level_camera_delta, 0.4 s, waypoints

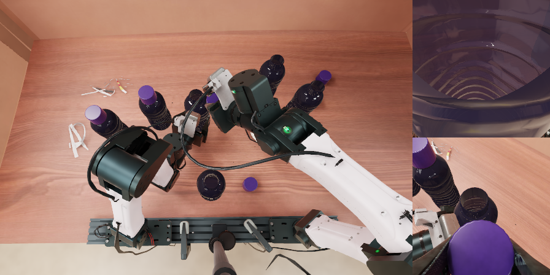R 14 534 270, -49 66 57, 75 0 66, 45. L -42 713 309, 40 21 89, 91 0 -41, 76. Camera 787, -2 95 31, 100 2 0

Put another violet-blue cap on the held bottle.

R498500501505499504495 L500500500499500500494
